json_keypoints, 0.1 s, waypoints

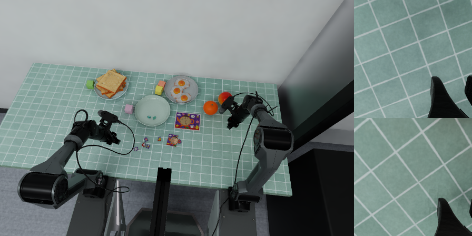R 343 -279 38, 9 12 -99, 81 -59 0, 29. L 194 274 76, 26 -9 -96, -36 -93 -1, 29. Camera -153 -37 979, 46 3 -89, 9 -100 2
{"right": {"points": [332.0, -293.2, 156.7, 322.8, -264.8, 37.8, 362.4, -293.8, 38.0]}, "left": {"points": [163.2, 285.0, 191.5, 185.5, 251.5, 75.8, 203.3, 297.3, 76.4]}}

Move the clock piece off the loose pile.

{"right": {"points": [332.3, -292.9, 157.0, 323.2, -264.5, 38.1, 363.6, -294.0, 38.5]}, "left": {"points": [189.2, 210.5, 171.8, 167.8, 194.8, 52.1, 215.9, 208.2, 52.2]}}
